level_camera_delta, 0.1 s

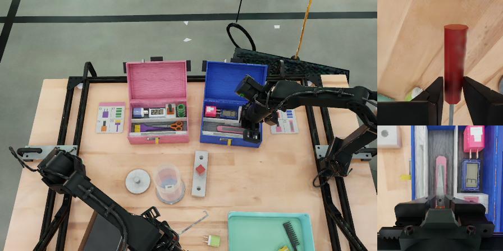R 167 948 440, -34 94 3, 10 1 99, 11. L -65 930 67, 19 98 9, -53 2 85, 16. Camera 1033, -1 91 42, 100 1 0

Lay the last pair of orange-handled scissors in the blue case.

R500500500500500500489 L527551506502502506484
